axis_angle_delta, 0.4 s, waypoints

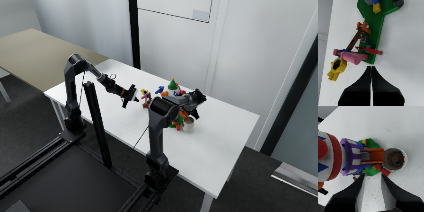R 368 -222 175, 40 41 -82, -15 -85 -51, 26. L 366 143 74, 61 -35 -71, -78 -12 -61, 0. Camera -458 -636 948, 63 45 -63, 59 -81 1

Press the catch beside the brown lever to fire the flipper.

right position: 0.0 0.0 0.0; rotation: 0.44 0.87 0.23 0.1; gripper: 2.6
left position: -1.6 -0.3 3.0; rotation: -0.99 0.12 -0.12 3.7
